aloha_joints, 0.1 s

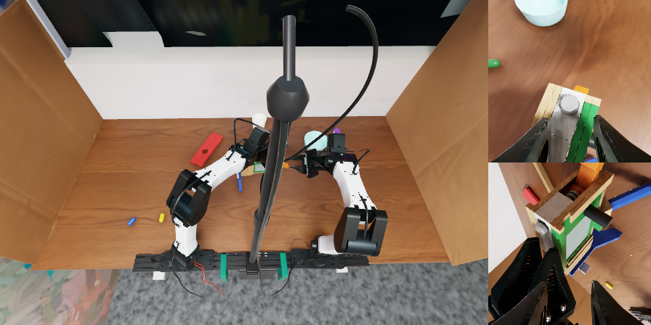R joints -6 79 61 -44 -46 73, 324 -168 209, 41 68 -60, -75 -12 -65, 27. L joints -40 106 83 -20 18 15, 369 -114 187, 36 -67 -65, -89 -46 0, 27. Camera -184 42 995, 55 -2 -84, -2 -100 1
[-0.691, 1.852, 1.446, -0.343, 0.317, 0.264, 0.29, -0.100, 1.371, 1.068, -0.768, -0.807, 1.277, 0.30]

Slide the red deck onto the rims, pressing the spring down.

[-0.537, 1.808, 1.518, -0.369, 0.356, 0.451, 0.30, -0.100, 1.371, 1.068, -0.768, -0.807, 1.277, 0.30]
